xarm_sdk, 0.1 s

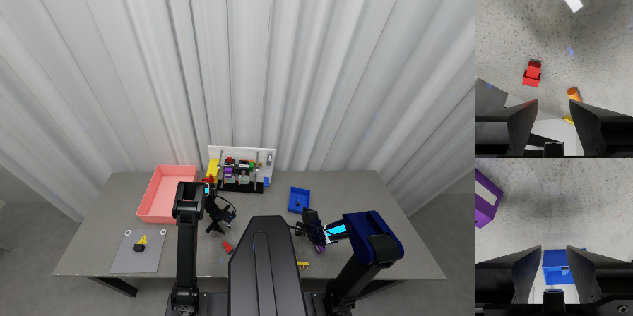R 300 -236 74, 48 -11 -87, 29 96 4, 31. L 307 138 75, -40 -46 -79, 83 -56 -9, 40. Camera -105 74 996, 70 1 -72, -1 -100 -1
right.set_servo_cartesian([300.1, -236.1, 74.1, 177.6, 29.5, 162.1])
right.set_gripper_position(313)
left.set_servo_cartesian([306.9, 138.2, 75.5, -173.7, 37.1, 59.8])
left.set_gripper_position(404)

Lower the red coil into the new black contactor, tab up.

right.set_servo_cartesian([300.1, -235.9, 74.3, 177.7, 29.5, 162.1])
right.set_gripper_position(328)
left.set_servo_cartesian([297.1, 148.6, 64.7, -174.4, 40.6, 52.9])
left.set_gripper_position(414)
